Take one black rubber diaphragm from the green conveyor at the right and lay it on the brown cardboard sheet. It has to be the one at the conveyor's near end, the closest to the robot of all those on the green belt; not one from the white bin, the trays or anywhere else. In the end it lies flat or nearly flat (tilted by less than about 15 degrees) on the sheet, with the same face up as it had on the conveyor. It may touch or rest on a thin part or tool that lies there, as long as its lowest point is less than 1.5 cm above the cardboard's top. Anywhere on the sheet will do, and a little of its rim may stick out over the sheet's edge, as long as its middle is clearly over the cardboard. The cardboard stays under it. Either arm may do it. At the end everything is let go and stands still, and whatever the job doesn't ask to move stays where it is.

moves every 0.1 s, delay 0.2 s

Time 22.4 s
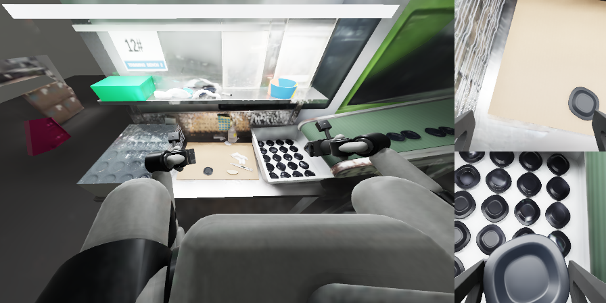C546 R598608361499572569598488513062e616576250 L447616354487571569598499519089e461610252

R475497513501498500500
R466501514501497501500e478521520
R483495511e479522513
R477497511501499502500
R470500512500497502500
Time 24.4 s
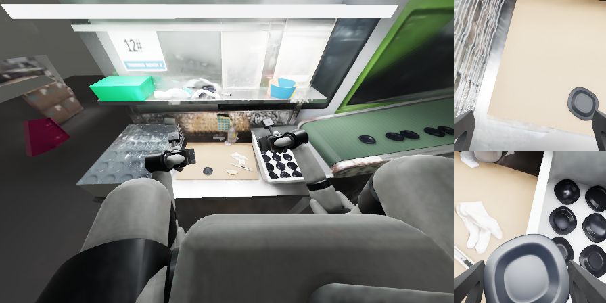C546 R547616377485571569596493528062e581598273 L447616354487571569598499519089e461610252

R474500510501498501500e476503508
R463504510501497501500e469504508
R474501506500498502500
R475505504500498502500
R474508508501498502500
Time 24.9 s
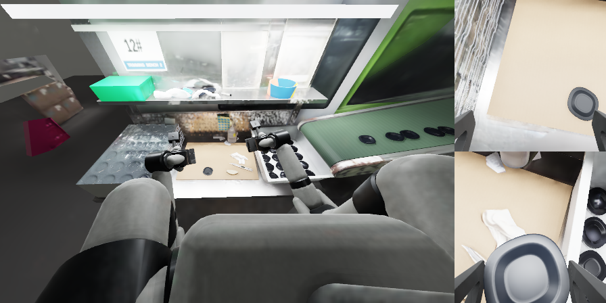C546 R533620380482571568595494531062e571600276 L447616354487571569598499519089e461610252

R464511507500496502500
R478502507e479501503
R481502508e477502501
R473510506501498503500
R466518505500496503500
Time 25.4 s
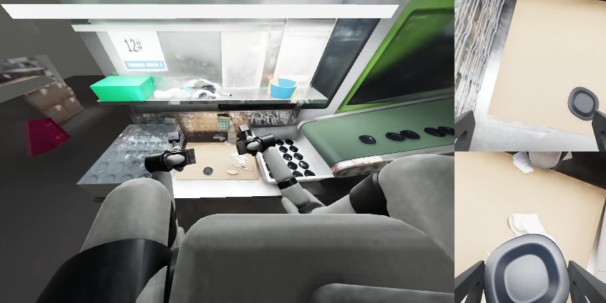C546 R521625382479571567594496535062e562601278 L447616354487571569598499519089e461610252

R481510504
R482509505500498501500e484500501
R477514506501498501500e481500500
R469522504500497503500
R480515500500497502500
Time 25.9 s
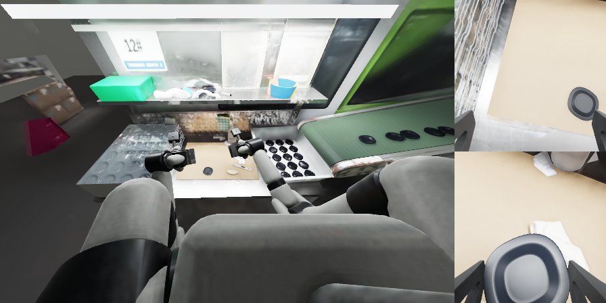C546 R511634384475571566592497538062e556601278 L447616354487571569598499519089e461610252

R484512503
R480516505
R474524503
R483513502
R487509504e484497501
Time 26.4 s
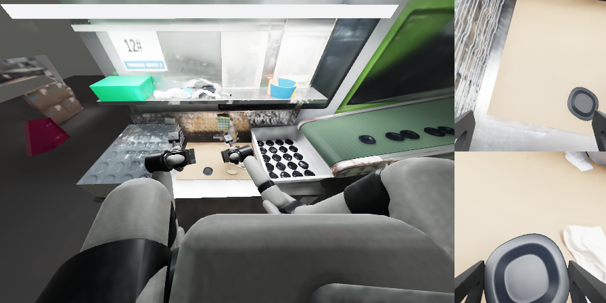C546 R500646384471571564591500541062e549600279 L447616354487571569598499519089e461610252

R488510506e483496502
R484512504
R487513501
R494505504
R496501505
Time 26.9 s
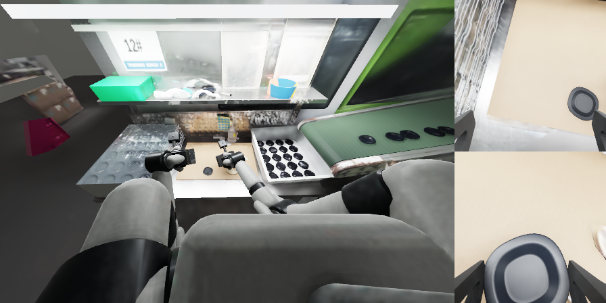C546 R493654383472571564591499541062e543599280 L447616354487571569598499519089e461610252

R496501505
R496503504
R496501505
R496500505e491497501
R497499506e491497501
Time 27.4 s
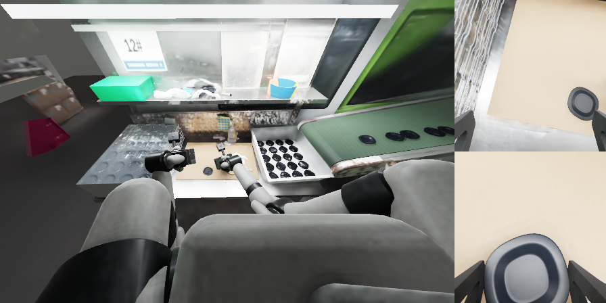C546 R491659383471572563591500541062e540598281 L447616354487571569598499519089e461610252

R495500504
R495500501
R498498502
R499496504
R500496504
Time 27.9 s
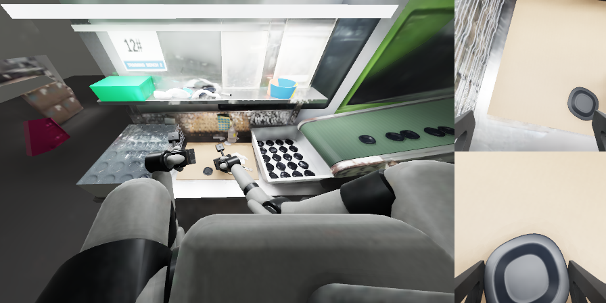C546 R490661384472571564591499541062e538597281 L447616354487571569598499519089e461610252

R500496504
R500495504
R500496503
R499497502
R500497502
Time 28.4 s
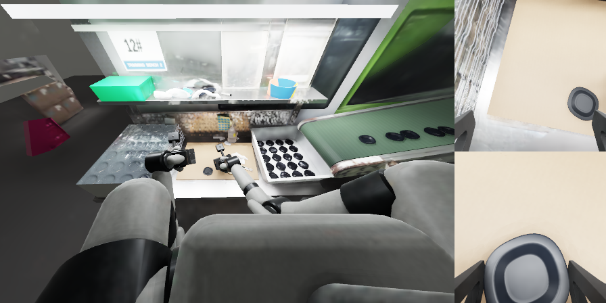C546 R490661384472571564591499541062e538597281 L447616354487571569598499519089e461610252

R500498501
hold
hold
R500501500
R500504500
R500505499
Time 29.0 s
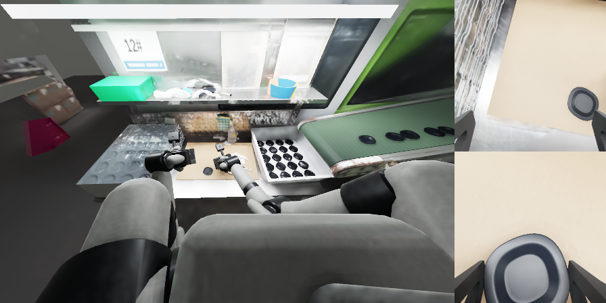C546 R489660384471571565591499541062e538597282 L447616354487571569598499519089e461610252

R499504499
R499504500
R500505500
R500504500
R499503500
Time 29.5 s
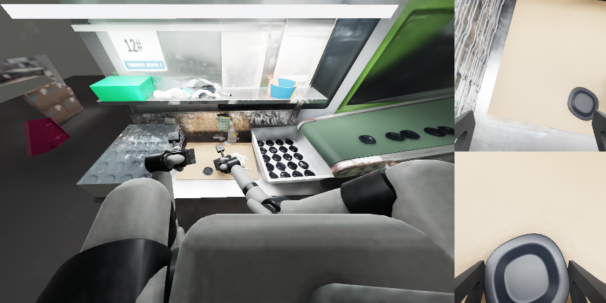C546 R490663384472571565591499541062e537596282 L447616354487571569598499519089e461610252

R499505499
R500500500
R500500500500500500500
hold
R500502499
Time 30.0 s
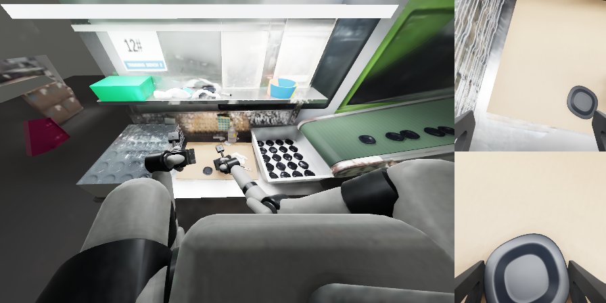C546 R489664385471570565591499541062e537596283 L447616354487571569598499519089e461610252

R500501499500500500519
R500501498500500500519
R501501498499500500513
hold
hold
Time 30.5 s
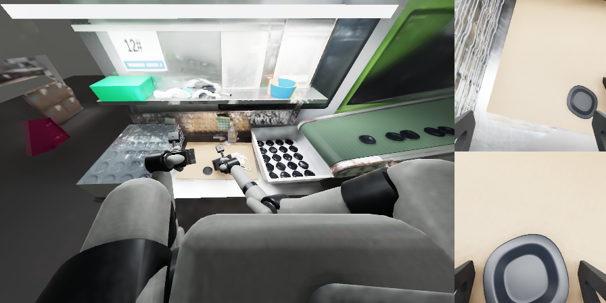C546 R489663385471570566591499541079e537596283 L447616354487571569598499519089e461610252

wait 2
R500491499
R500482499
R503466494
R508459487
R512459479
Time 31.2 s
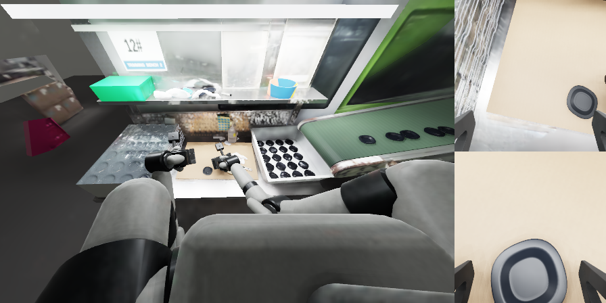C546 R489658385471570565591500541079e538597281 L447616354487571569598499519089e461610252

R515463475
R511481483
R506496494e500503492
R503504498e497501496
R502503498
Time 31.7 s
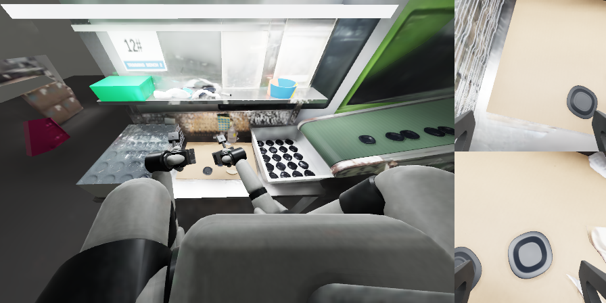C546 R492640378470569565591500542079e543603273 L447616354487571569598499519089e461610252

hold
R500498501
R500498501
hold
hold
hold
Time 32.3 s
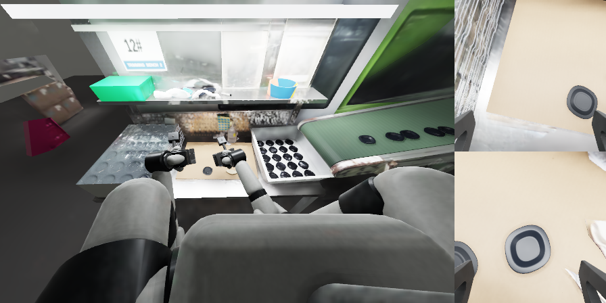C546 R493641377471570565591500541079e542603272 L447616354487571569598499519089e461610252

hold
hold
hold
hold
hold
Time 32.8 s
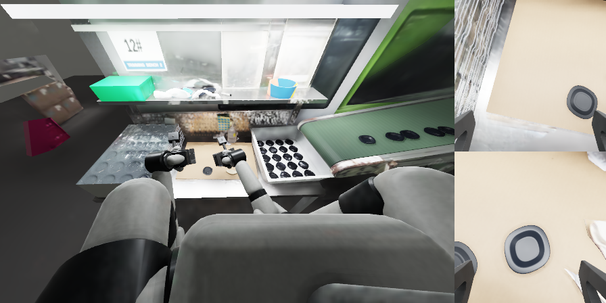C546 R493641377471570565591500541079e542603272 L447616354487571569598499519089e461610252

hold
hold
hold
hold
hold
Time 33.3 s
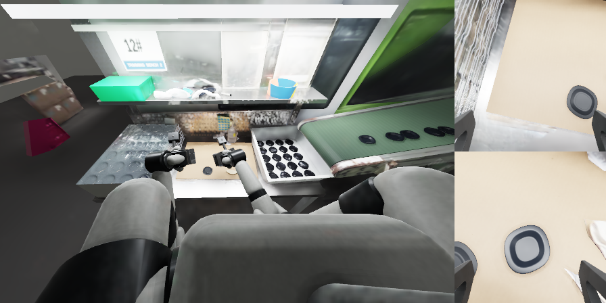C546 R493641377471570565591500541079e542603272 L447616354487571569598499519089e461610252

hold
hold
hold
hold
hold
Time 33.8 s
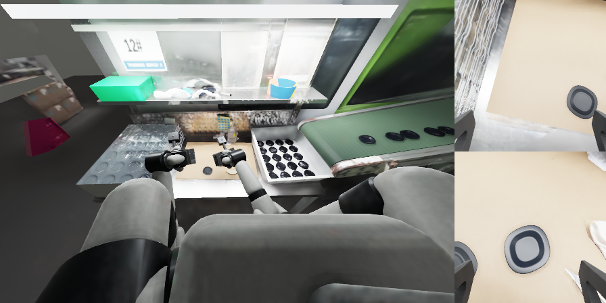C546 R493641377471570565591500541079e542603272 L447616354487571569598499519089e461610252

done
